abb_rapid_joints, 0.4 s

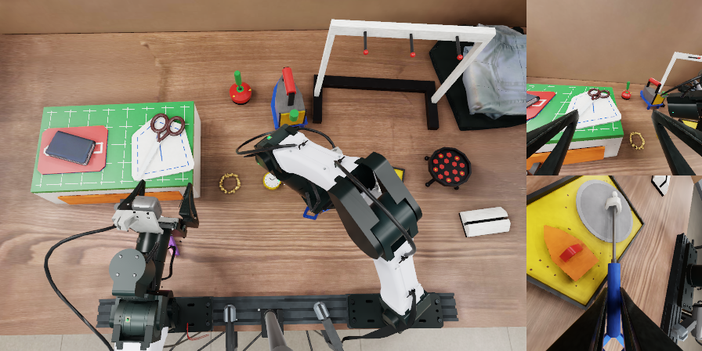R joints 40 124 83 -83 21 105, 242 -129 50, -18 -61 -77, -81 -35 47, 16. L joints -4 1 2 -4 5 -7, 241 224 195, 99 -13 -6, -12 -98 13, 95. Camera 25 35 903, 32 0 -95, -2 -100 0
T_ROB_R: MoveAbsJ [40.0,124.3,83.0,-82.6,20.7,104.9], vmax, fine, tool0;
T_ROB_R: g_MoveTo 15.8;
T_ROB_L: MoveAbsJ [-3.6,1.4,1.9,-4.0,5.0,-6.5], vmax, fine, tool0;
T_ROB_L: g_MoveTo 95.2;

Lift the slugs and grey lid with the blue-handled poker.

T_ROB_R: MoveAbsJ [41.1,123.8,85.8,-88.8,23.8,108.0], vmax, fine, tool0;
T_ROB_R: g_MoveTo 0.0;
